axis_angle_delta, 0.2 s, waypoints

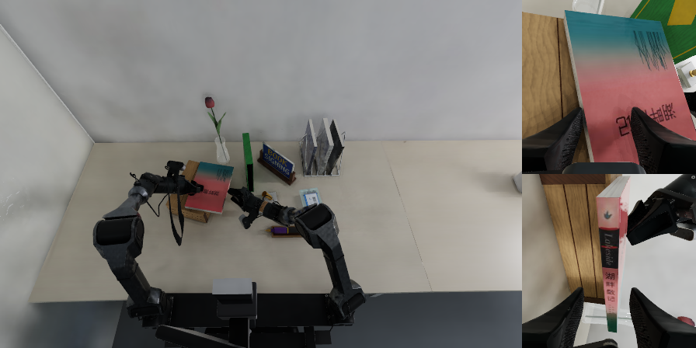R 395 67 92, 50 85 -17, 9 15 99, 47. L 425 215 108, 39 -51 -77, -40 -84 35, 50. Camera -100 -24 1043, 53 -2 -85, -2 -100 1

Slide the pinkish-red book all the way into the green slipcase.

right position: 0.0 0.0 0.1; rotation: 0.07 -0.76 0.65 0.6; gripper: 4.8
left position: 0.0 -0.2 0.2; rotation: -0.60 -0.55 0.58 0.7; gripper: 5.0
